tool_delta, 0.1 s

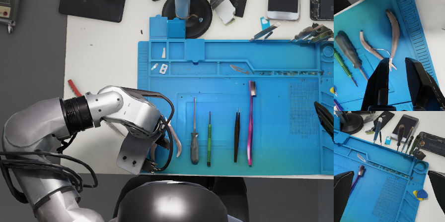R 285 664 76, -31 60 74, 93 4 36, 82. L -47 801 16, 6 99 -15, -90 12 42, 19. Camera 865, -3 100 8, 100 3 0

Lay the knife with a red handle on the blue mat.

R500500500500500500501 L501517495508509450501
